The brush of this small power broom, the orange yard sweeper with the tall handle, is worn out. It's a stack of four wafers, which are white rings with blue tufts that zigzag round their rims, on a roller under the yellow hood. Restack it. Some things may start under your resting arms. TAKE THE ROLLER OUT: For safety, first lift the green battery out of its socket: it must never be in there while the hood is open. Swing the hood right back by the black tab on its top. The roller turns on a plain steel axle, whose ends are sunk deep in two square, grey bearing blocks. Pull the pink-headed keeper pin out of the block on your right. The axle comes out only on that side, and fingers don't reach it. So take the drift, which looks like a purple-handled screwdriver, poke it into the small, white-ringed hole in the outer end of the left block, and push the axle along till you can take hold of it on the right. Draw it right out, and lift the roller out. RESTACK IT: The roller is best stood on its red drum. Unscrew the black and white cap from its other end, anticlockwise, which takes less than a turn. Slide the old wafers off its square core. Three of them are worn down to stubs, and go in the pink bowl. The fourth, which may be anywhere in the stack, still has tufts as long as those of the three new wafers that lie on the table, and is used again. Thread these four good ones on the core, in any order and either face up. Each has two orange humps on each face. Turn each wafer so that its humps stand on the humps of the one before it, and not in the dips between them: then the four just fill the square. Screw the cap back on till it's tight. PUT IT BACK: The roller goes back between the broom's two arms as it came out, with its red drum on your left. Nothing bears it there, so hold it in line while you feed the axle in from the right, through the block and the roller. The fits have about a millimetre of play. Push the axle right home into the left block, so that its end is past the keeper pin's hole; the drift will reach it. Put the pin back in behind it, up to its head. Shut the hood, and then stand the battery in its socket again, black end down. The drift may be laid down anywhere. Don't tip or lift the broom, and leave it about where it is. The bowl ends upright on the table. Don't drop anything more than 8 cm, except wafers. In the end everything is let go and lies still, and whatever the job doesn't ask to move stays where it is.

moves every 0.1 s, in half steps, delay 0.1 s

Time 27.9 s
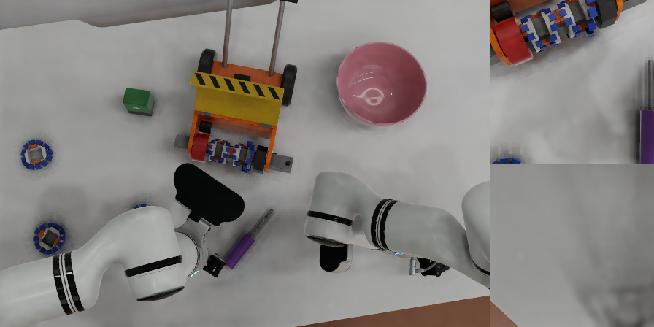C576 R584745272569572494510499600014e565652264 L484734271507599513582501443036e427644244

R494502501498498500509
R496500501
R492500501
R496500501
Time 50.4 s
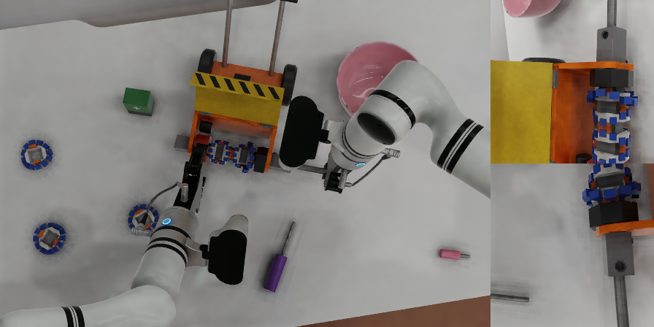C576 R534738304493600502518499598010e580642270 L481732306514564576490577437058e426650238

L491500505e488514474
Le492514476
hold
hold
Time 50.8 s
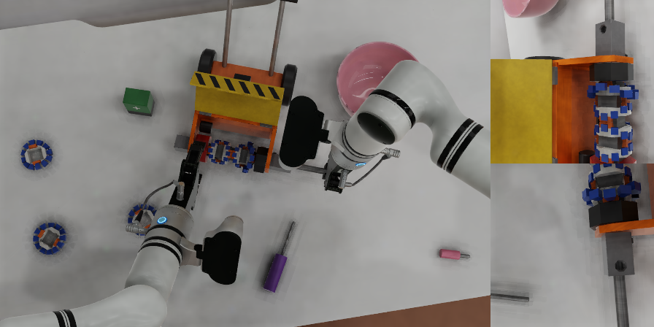C576 R534738304493600502518500598010e580642270 L480732307514563577487578439058e424651235

hold
hold
hold
L502508512504500499500
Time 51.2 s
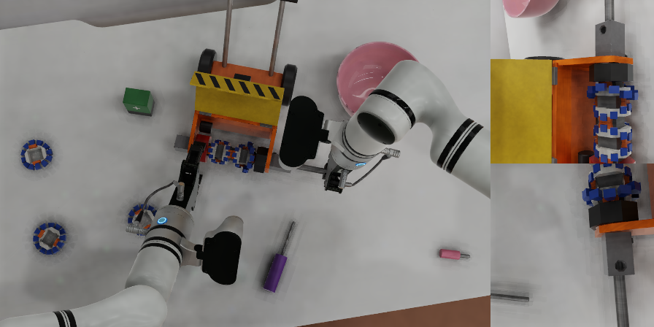C576 R534738304493600502518500598010e580642270 L480732307515563576488578438058e424652235

L504516523506500499500
L505520521504500499500
L505516517504500499500e514532462
L503510509e507532455
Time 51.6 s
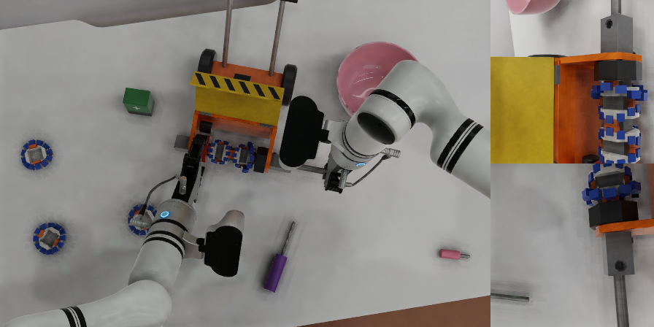C576 R534738304493600502518500598010e580642270 L481735311515559579488580442058e427654234

L500512500
L503510507
L502510512
L504506513e512512486
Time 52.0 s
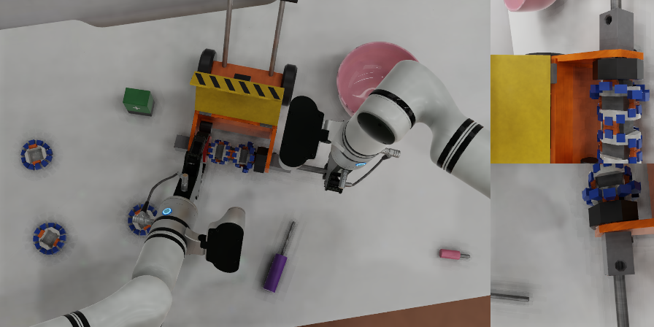C576 R534738304493600502518500598010e580642270 L481737313515559579489580442058e428658229

L504506513e513514484
L501508504
L502504500500500498460
L502502500500500498460
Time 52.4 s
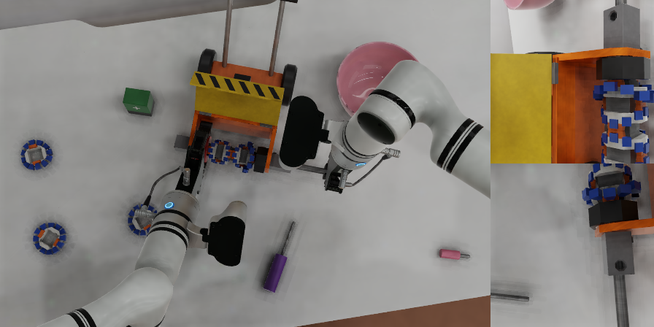C576 R534738304493600502518500598010e580642270 L482738315515559579489581442052e430659227

L498502498500500500460
L498502498500500500460
L498502498500500500460
hold
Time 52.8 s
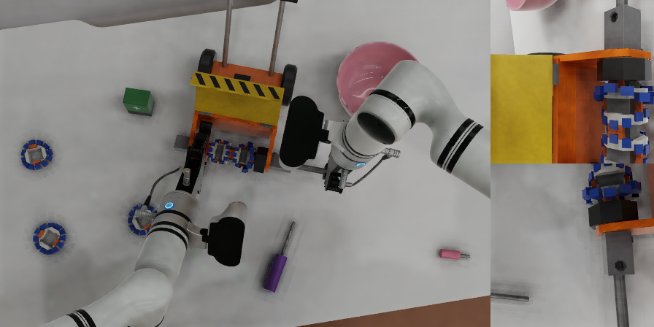C576 R534738304493600502518500598010e580642270 L482738315515559580489581443046e430659227

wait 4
R511500498 L498500500
R519500495 L498498500
R538500492
R552500490
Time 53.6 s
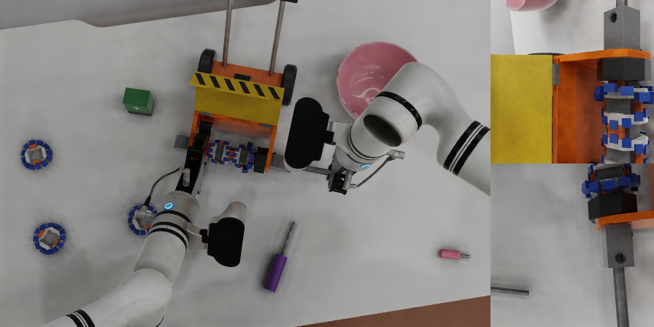C576 R536738303493600502518499598010e582642269 L482738315516559580489581442046e430659227

R558500489
R559500487
R555498488
R544498491
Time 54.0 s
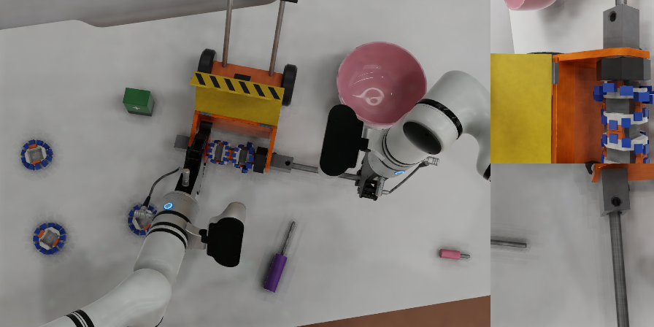C576 R549738301494600502518499598010e592642265 L482738315515559579489581442046e430659227

R528498492 L502496502e504506490
R511496496 L502496502e504506490
R507496497
R507496497
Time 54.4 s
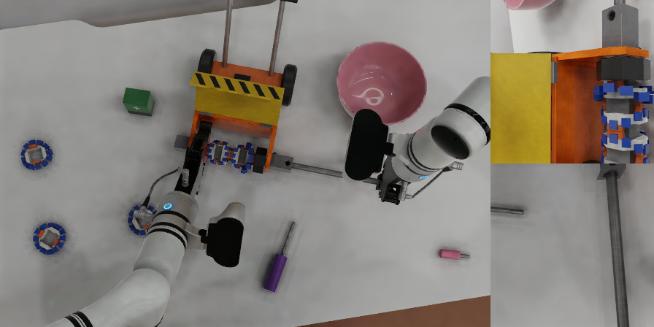C576 R556738300495600502519499598010e597641263 L481738315515559579489581442046e430660226

R509498495
R505498497
R503496496
R502496498
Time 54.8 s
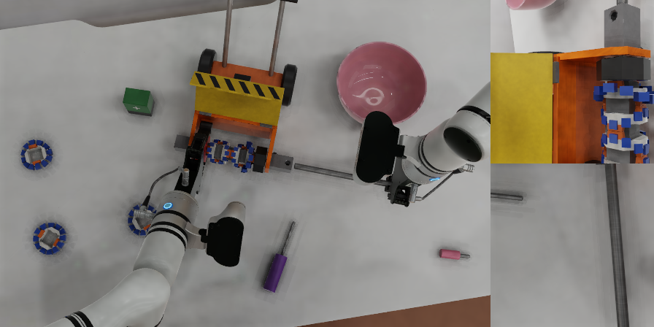C576 R560738299495600502519499598010e599641261 L481738315515559580489581442046e430660226

R502496498
R500498498
R494498497
R490496498
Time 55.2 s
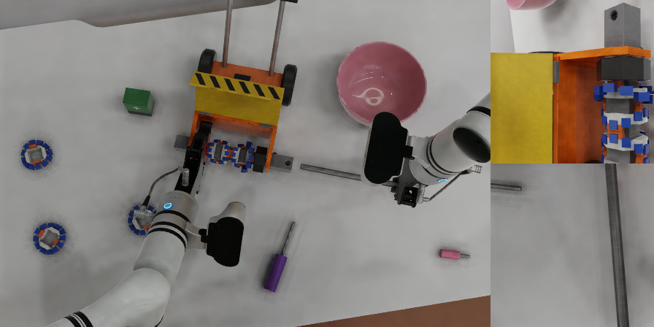C576 R562738299495600502519499598010e601640260 L481738315515559580489581442046e430660226

R488496500
R488496500
R488496500
R488496500
R492498501
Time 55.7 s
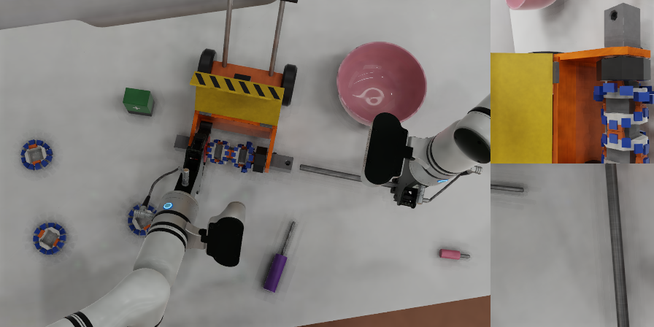C576 R561738299494600502519500598010e601640260 L481738315515559580489581442046e430660226

R496498501
hold
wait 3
R502498488 L499484496
R506498475 L500468490
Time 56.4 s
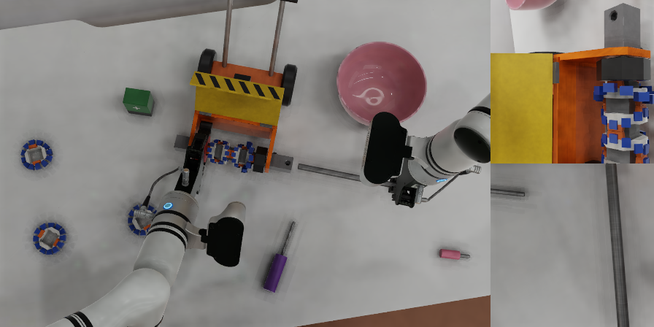C576 R560738298493600502518499598010e602640260 L482737315515559580489581443046e429660226

R516506474 L496460487
R524512479499502496492 L494460487
R527516486 L494458487
R527520486499500496492 L494456485
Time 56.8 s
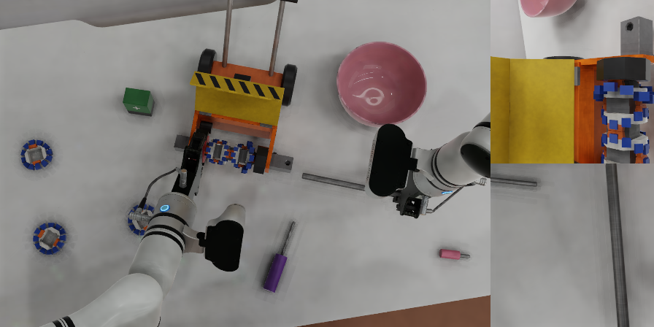C576 R563739295494600502519499598010e604640257 L482729312516559580489581443046e425658225

R524528490 L495464483498500498490
R513532494 L497470481497498493490e481498481
R505532495 L499490480492496485490e484504471
R503528494 L505508481490492476490
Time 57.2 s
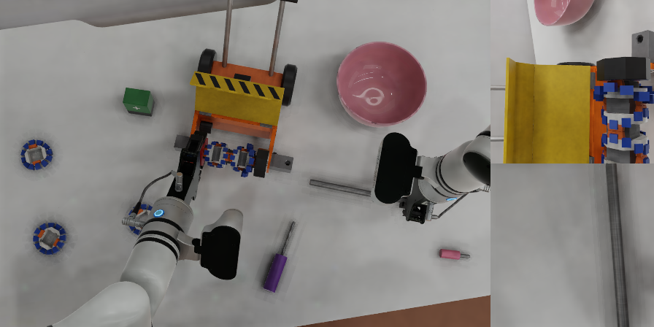C576 R566744293495600502519499598010e604642256 L482722309518559579492581441046e420656224

R503518496498502500514 L507518479488492472490
R503508496498500500510 L512522478487494468490
R500502498500500500506 L508526477487492468490
L505526479487492468490
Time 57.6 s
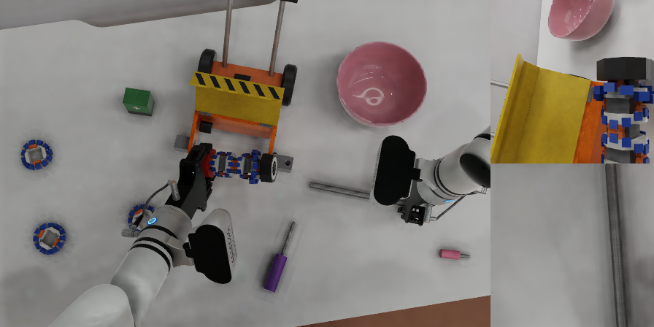C576 R567746293495600501519500598019e603643255 L485724304528560575513575435046e418657218

R503502496 L510524477487492468490
R505502497 L508524477487492468490
L510524477485492467490
L512524478485494467490
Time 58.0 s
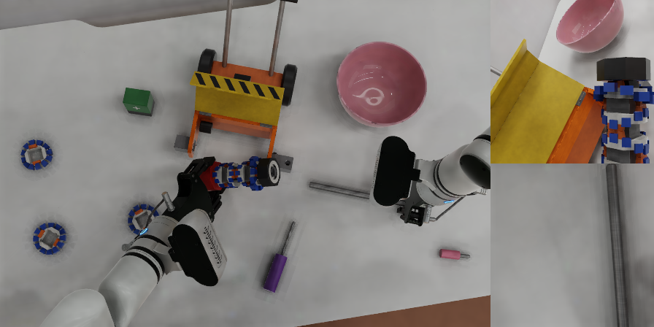C576 R566746293495600501519500598019e603643255 L488729300538559571534562430046e417659210

L512524478487492468490
L512524476487492468490
L516524474485492465490
L514522476485492465490
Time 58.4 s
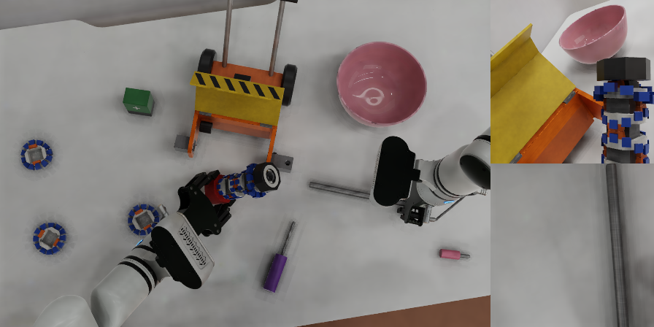C576 R566746293495600501519500598019e603643255 L491733295549555568551545427046e419661204

L514522478487492466490
L514522478487492466490
L510514485491494480490
L508512487493496483490
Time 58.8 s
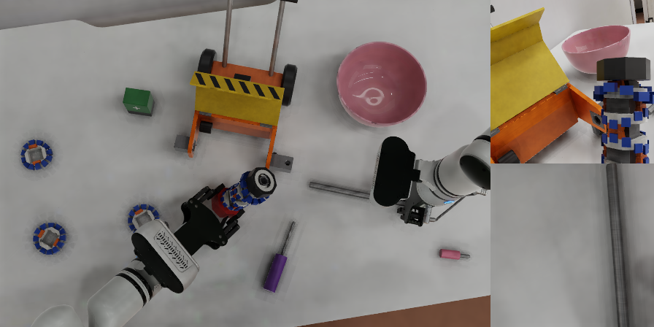C576 R566746293495600501519500598019e604643255 L493737291557549566563526426046e424664201

L510512487492496476490
L506516487491494478490
L505506493494496489490
L507504495496498489490
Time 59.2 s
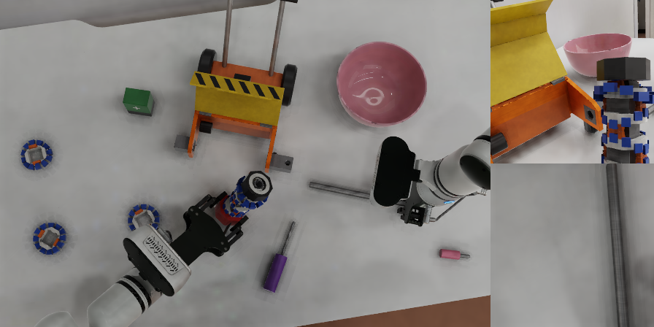C576 R567746293495600501519500598019e604643255 L495739289561544565567513427046e427665201

L505506493496498487490
L505508493494496487490
L509506493494496485490
L507506493494498485490
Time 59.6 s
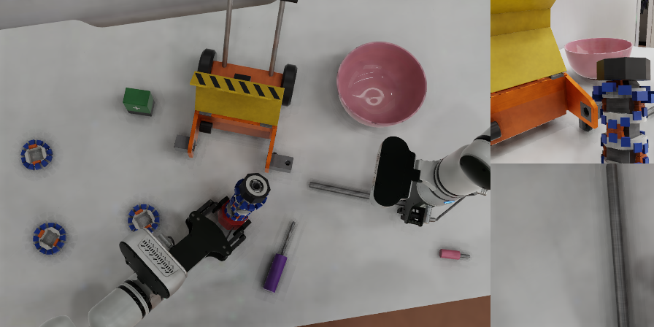C576 R567746293495600501519500598019e604643255 L496741287564541565570505428046e429666202

L505504497497498491490
hold
hold
hold
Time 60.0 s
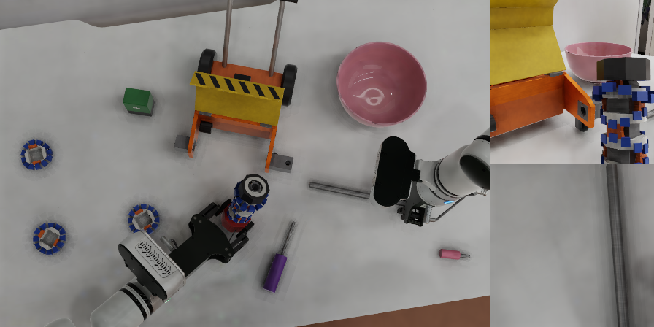C576 R567746293495600501519500598019e604643255 L497741286565539565570500429046e431666203

hold
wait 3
R494470499498500500540
R488438500498502500540
R467416507497504504527
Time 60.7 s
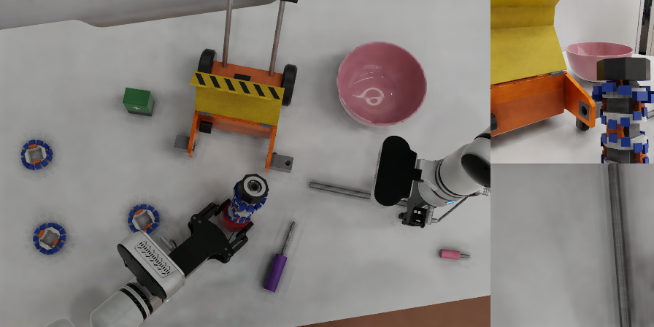C576 R566742292496600500520501598041e604642256 L497741286565539565571500429046e431666203

R455410505493506505508
R442408505493506505500
R439406504493506505500
R422420504489508508500
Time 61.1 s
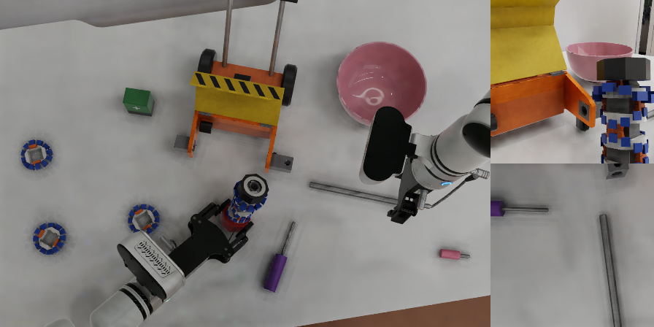C576 R557724293493600496525506597058e602635263 L497741286565539565571500429046e431666203

R412432506487510508500
R413464502487510508500
R417488501489510508500
R423498498489512508500
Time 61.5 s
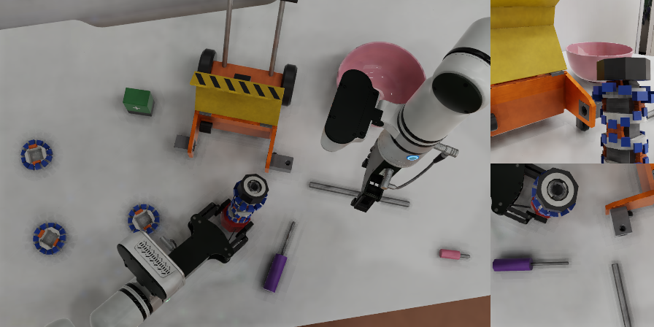C576 R541713294488598488532516593058e593631271 L497741286565539565571500429045e431666203

R449496500493506505500
R449498500493506505500
R433500499489508506500
R419498499487510508500
